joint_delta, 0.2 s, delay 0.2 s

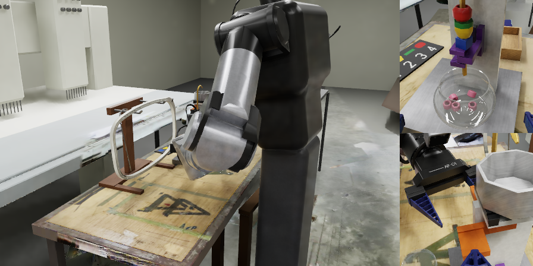R joints -48 -95 76 -111 3 -51 -36, 265 -148 211, 2 95 -31, 100 -2 0, 0. L joints 8 50 -39 -118 -44 -14 26, 254 23 92, 47 -86 -21, -88 -48 0, 96. Camera -344 993 497, 49 -82 -30, -86 -52 0

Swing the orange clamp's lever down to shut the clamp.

R514544510499509543480500 L500500500500500500500501
